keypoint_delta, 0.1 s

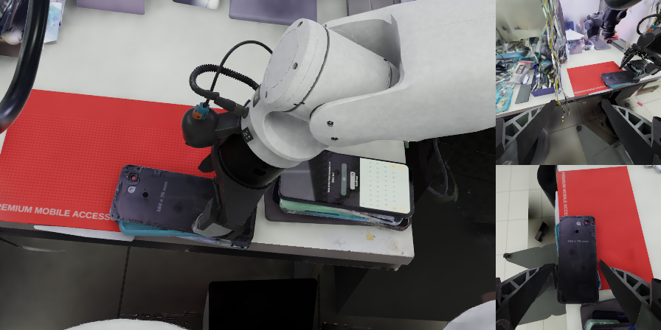R 24 664 363, -37 93 5, 14 0 99, 81. L -244 557 240, 25 59 77, 95 -1 -30, 82. Camera 711, 10 85 52, 99 -12 0

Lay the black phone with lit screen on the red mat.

R499489500499500495500499504
